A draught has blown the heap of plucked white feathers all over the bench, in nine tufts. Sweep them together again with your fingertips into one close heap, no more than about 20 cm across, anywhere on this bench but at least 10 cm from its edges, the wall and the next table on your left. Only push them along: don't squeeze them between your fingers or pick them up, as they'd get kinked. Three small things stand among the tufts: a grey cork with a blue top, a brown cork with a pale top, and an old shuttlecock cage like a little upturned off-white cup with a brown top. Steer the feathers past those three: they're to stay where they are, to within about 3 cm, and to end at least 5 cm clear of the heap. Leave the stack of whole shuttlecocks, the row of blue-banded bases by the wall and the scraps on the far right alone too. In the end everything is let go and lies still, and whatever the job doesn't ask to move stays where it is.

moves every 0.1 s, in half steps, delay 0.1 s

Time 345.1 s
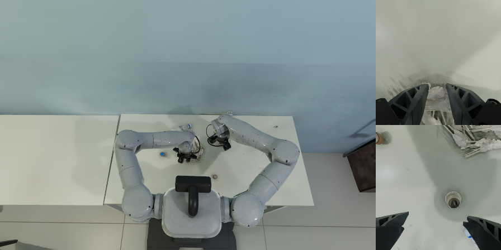C562 R555800384514599504457502590078e604716334 L498830366496599490408500539023e431731351

L438420505518478501540
L414426503522472503540
L404428499522470503540
L404430499522470501524
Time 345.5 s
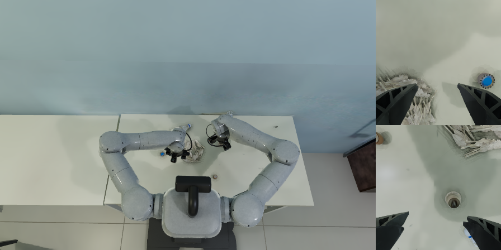C562 R555800384514599504457502590078e604716334 L486816366495600500403495524055e418722345

L402430501524468501512e415454416
L402430499524468501500e421460408
L442456499514482501500
L484486499504496500500
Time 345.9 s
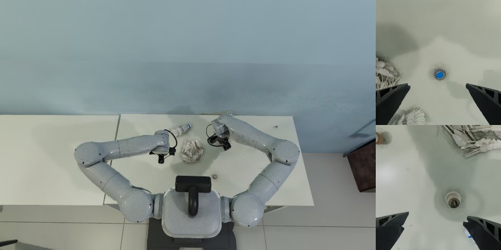C562 R555800384514599504457502590078e604716334 L465801366492598516400492499078e400714328

hold
hold
hold
hold
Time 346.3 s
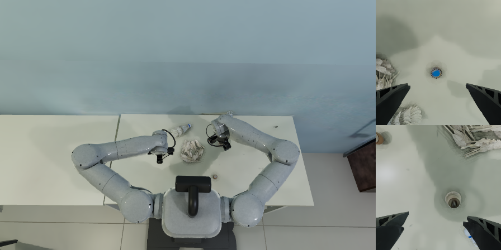C562 R555800384514599504457502590078e604716334 L464800366492598516400492498078e399714326

hold
hold
hold
hold
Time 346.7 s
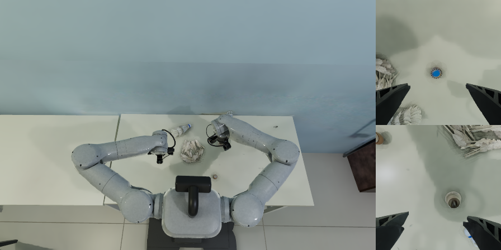C562 R555800384514599504457502590078e604716334 L464800366492598516400492498078e399714326

hold
hold
hold
hold
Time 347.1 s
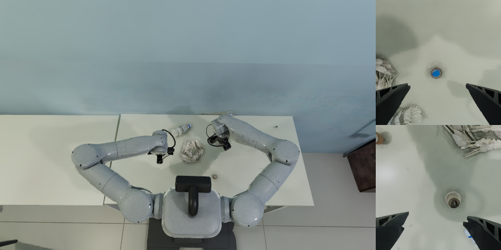C562 R555800384514599504457502590078e604716334 L464800366492598516400492498078e399714326

done
